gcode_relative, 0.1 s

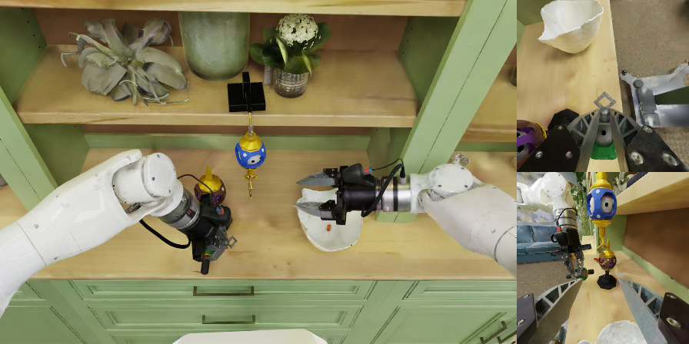R 530 -127 201, 21 94 -26, 98 -22 0, 60. L 470 50 107, 9 -45 -89, -99 8 -14, 14. Camera 2 2 909, 65 -4 -76, -3 -100 2

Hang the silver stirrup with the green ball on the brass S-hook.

T1 G91 G1 X0.0 Y0.0 Z0.0 A0.0 B0.0 C0.0 S60.4
T2 G91 G1 X1.6 Y-1.2 Z3.1 A-2.4 B0.0 C3.6 S0.0
